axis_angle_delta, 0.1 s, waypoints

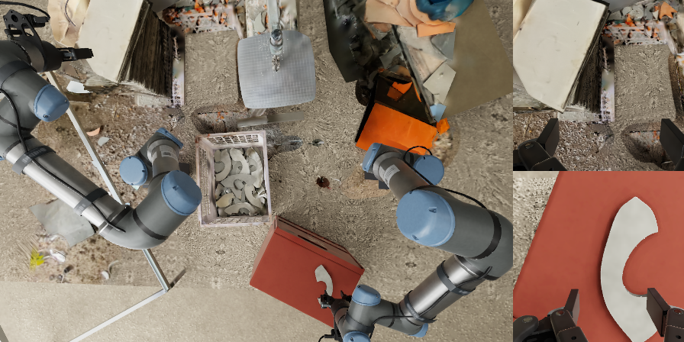R -519 -252 372, 0 0 -100, -2 100 0, 62. L 367 611 714, 48 0 -88, 1 -100 0, 88. Camera -1 -3 1437, 0 7 -100, 0 -100 -7

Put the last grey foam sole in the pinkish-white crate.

right position: -0.1 0.1 -1.7; rotation: -0.97 0.09 0.22 0.1; gripper: 6.2
